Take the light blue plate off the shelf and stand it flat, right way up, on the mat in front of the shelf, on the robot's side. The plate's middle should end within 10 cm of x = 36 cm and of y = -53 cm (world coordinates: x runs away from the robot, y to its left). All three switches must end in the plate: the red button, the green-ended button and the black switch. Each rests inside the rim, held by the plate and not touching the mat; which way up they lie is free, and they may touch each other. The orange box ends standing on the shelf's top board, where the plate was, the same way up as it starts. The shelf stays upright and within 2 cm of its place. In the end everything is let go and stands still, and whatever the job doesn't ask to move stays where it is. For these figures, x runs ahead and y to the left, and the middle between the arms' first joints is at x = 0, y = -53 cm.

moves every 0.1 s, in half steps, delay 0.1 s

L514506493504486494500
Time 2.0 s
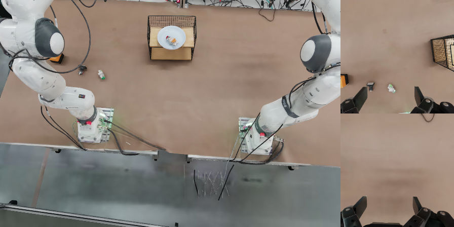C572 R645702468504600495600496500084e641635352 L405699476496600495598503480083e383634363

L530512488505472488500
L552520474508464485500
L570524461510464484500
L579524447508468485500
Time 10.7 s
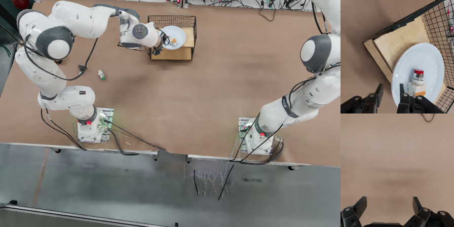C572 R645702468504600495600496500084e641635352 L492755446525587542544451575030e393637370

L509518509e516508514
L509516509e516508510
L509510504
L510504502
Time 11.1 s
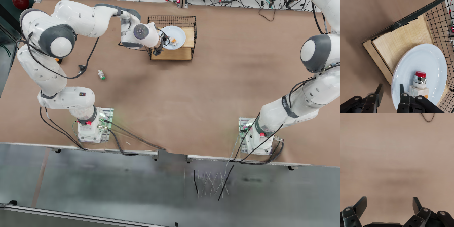C572 R645702468504600495600496500084e641635352 L492758447525588541544452576030e394638372

L507500501
L504498503
L504498503
L504498503
L504498503
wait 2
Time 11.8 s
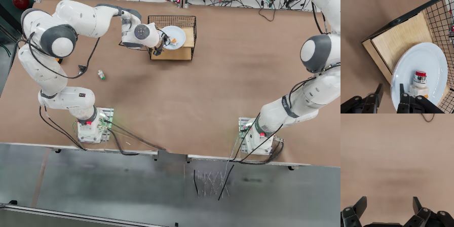C572 R645702468504600495600496500084e641635352 L493758447525588542544452575030e394639372

hold
hold
hold
hold
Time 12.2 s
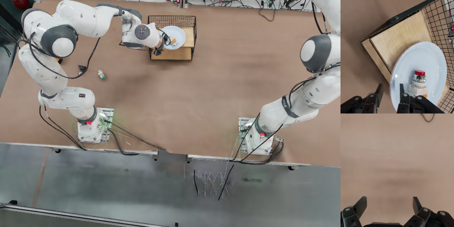C572 R645702468504600495600496500084e641635352 L493758447525587542544451575030e395639372

hold
L500502500498500501469
L500502500498500501469
L500502500498500501471
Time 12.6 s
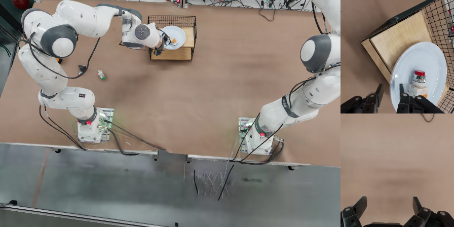C572 R645702468504600495600496500084e641635352 L493758447525587542544451575021e395639372

L499502498498500501487
hold
hold
hold
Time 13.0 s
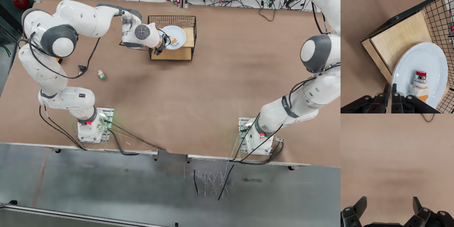C572 R645702468504600495600496500084e641635352 L493758447525587542544452575004e395639372

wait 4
L500480482500502500496
L502460463500506500496
L494452447500522500496
L480448441505532502496
L465456457510530502496
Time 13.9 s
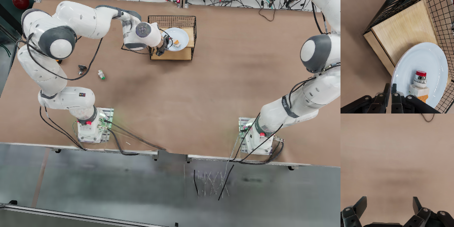C572 R645702468504600495600496500084e641635352 L497755442528589535548455575004e395638370

L459466458513528503496
L463476467514522502496
L471478461514526502496
L474478466514522502496
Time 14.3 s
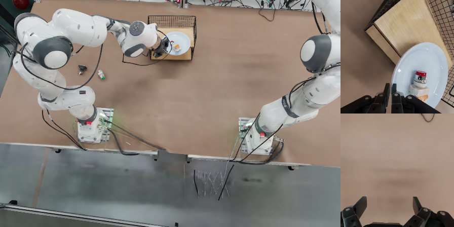C572 R645702468504600495600496500084e641635352 L496752434534589530559455567004e394634360

L477480462514530502496
L479478472516524501496
L480478465515530499496
L480486465515538499496
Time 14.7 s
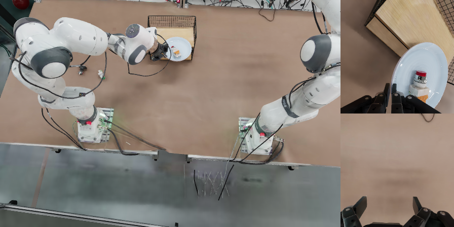C572 R645702468504600495600496500084e641635352 L495753426538589524569455557004e396633352

L479496462514546497496
L476510465513550500496
L473520469512550501496
L472532480509550500496
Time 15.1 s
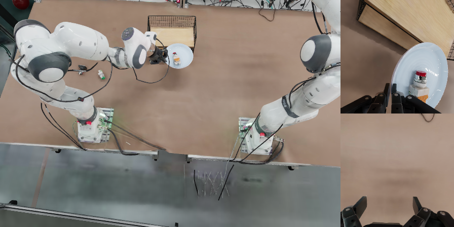C572 R645702468504600495600496500084e641635352 L494756419545588516580453538004e396633350

L472544489506550499496
L475562499506550499496
L479576506504550500496
L487586515504550498496
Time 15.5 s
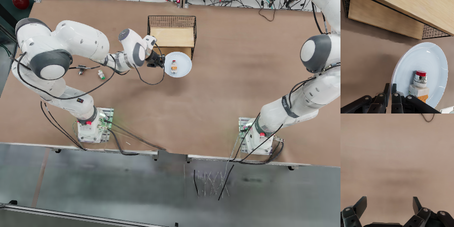C572 R645702468504600495600496500084e641635352 L491764414547588505587452513004e397634353

L495590522504550498496
L498590523503536496496
L499590521503524496496
L499586516504512498496
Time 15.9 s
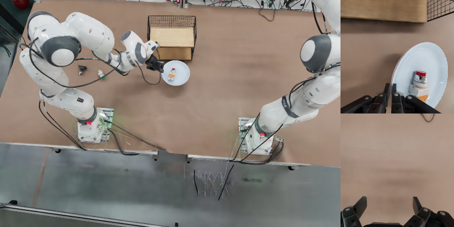C572 R645702468504600495600496500084e641635352 L489777413548588493587452491004e400638367

L497576517
L498562514
L497538517
L496528520e511518526
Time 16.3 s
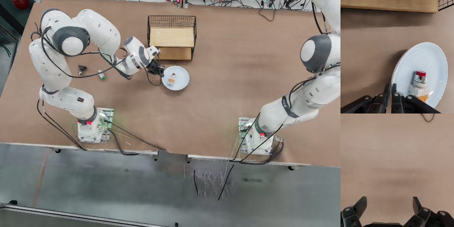C572 R645702468504600495600496500084e641635352 L489789412548587490587451488004e404644379

L494522523504496500496e509516518
L491520522507496501496
L488522521507498501496
L490522521508498503496
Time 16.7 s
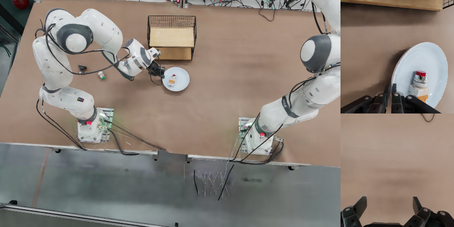C572 R645702468504600495600496500084e641635352 L490793412549587490586450488004e405647383

L489522519506498504496
L489522519506498504496
L489520519506498504496
L489514519506498504496
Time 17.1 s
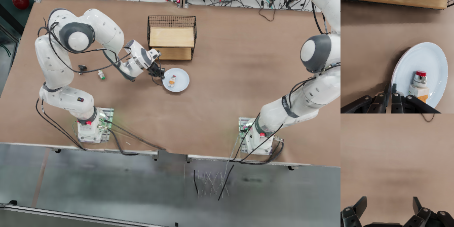C572 R645702468504600495600496500084e641635352 L490796412549587490586450488004e406650386

L489510519506496504496
L487504520508496503496
L487502520508498503496
L488500517508498503496
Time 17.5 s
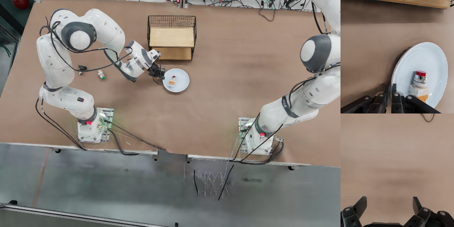C572 R645702468504600495600496500084e641635352 L490798412549587490586450489004e406651387

L488500517506498504496
L487500515506498504496
L487500515506498504496
L487500515506498504496
L487500515506498504496
L487500515506498504496
L488500513506498504496
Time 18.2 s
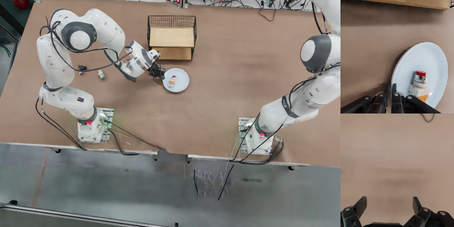C572 R645702468504600495600496500084e641635352 L490798413549587491586450488004e406651387

L491500509
L493498504
L496498502
L496498500
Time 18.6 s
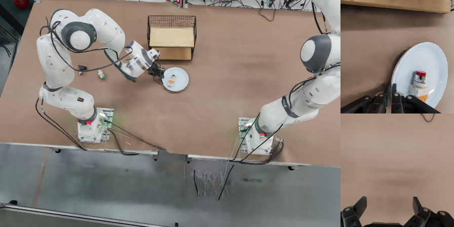C572 R645702468504600495600496500084e641635352 L489798414548587493587451488004e406651387

L496498500
L496498500
L496498500
L496498500
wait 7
L497498499500500500517
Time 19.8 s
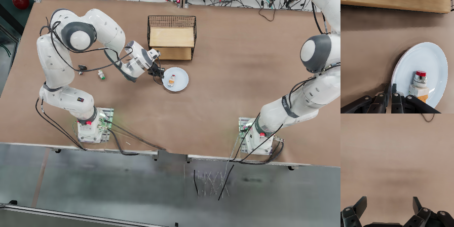C572 R645702468504600495600496500084e641635352 L489798414548588493587452488004e406651387

L497498499500500500517
L497498499500500500517
L497498499500500500506
hold
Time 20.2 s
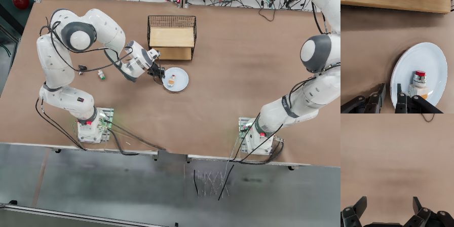C572 R645702468504600495600496500084e641635352 L489798414548588493587452488021e406651387

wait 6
L483476502
L470452504
L451434504
L437424504
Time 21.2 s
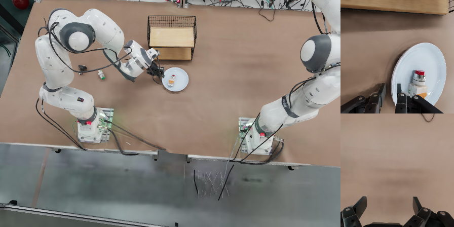C572 R645702468504600495600496500084e641635352 L487795415548587494587452487021e405648384

L420428502496494506500
L409438501495490512500
L403450499492484515500
L402460495493482517500
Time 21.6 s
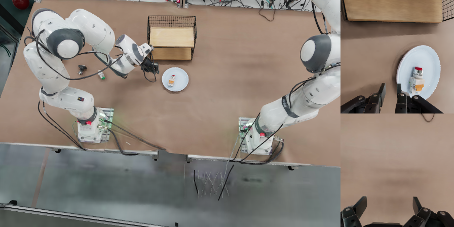C572 R645702468504600495600496500084e641635352 L478785416547588495588453490021e400640372

L400470496493482517500
L400476496493482517500
L398480497493484517500
L399484499492484515500
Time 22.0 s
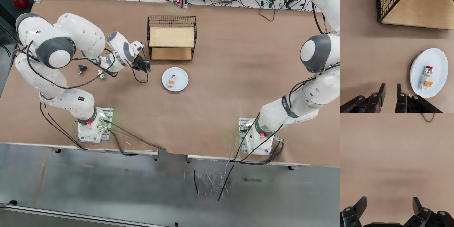C572 R645702468504600495600496500084e641635352 L464781417541591498591459499021e395635360

L399486499493482517540
L400488501493482517540
L402488500491480518540
L402488500491480518527
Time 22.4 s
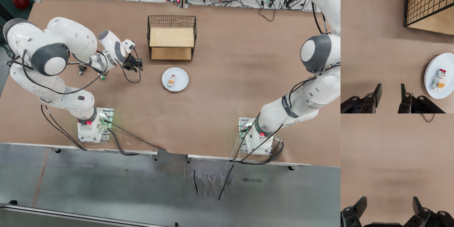C572 R645702468504600495600496500084e641635352 L450779417535594499593465508041e392633352

L400486501494480519514
L400486501494480519500
L399486499494480519500
L399486499494480519500
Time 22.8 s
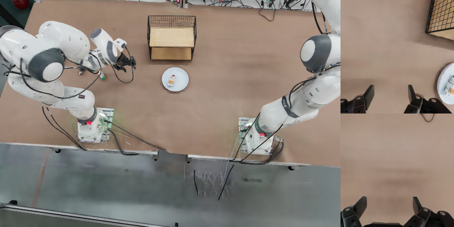C572 R645702468504600495600496500084e641635352 L436778417528596499594472518062e389631345

L398486502494480519500
L398486502494480519500
L399486503494480519500
L397486504495480521500
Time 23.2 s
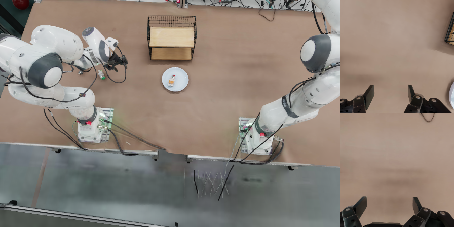C572 R645702468504600495600496500084e641635352 L422777417522598499594479528062e388631338

L397488504495482521500
L396488503494482519500
L396490503494482519500
L396492503494482519500
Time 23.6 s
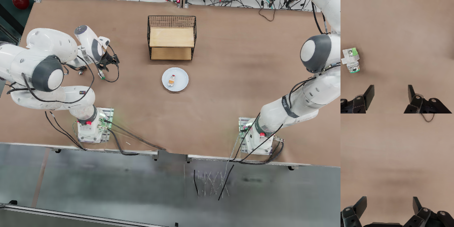C572 R645702468504600495600496500084e641635352 L408776418515599499592487537062e389632334

L397500504495480521500
L397506504493478521500
L426506503496484518500
L437518504495486516500
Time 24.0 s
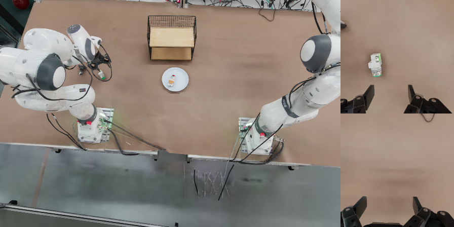C572 R645702468504600495600496500084e641635352 L394776418508600498589494546062e390632333

L448528504496488515500
L450534507496488515500
L464532509496492511500
L479536511496496509500
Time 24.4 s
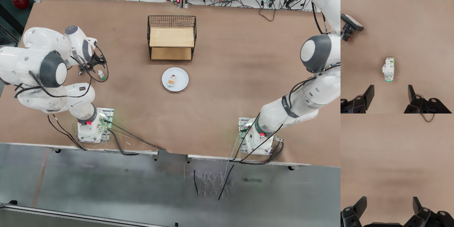C572 R645702468504600495600496500084e641635352 L386778417503600497586499551062e390632335

L491538513496498506500
L496540513
L497538513
L497538513
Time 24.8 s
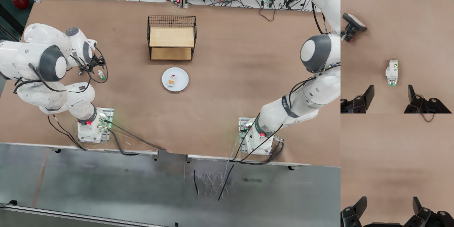C572 R645702468504600495600496500084e641635352 L384782417501600497585501552062e389631340

L496534513
L497534513
L498532514
L500526513
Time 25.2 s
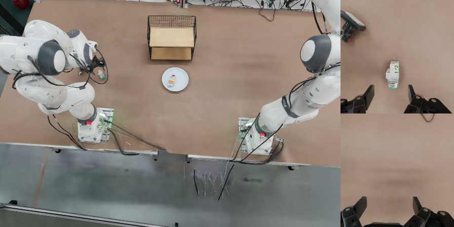C572 R645702468504600495600496500084e641635352 L384785417501600496585501552062e388631345

L502520513
L503514514
L501512515
L502510517
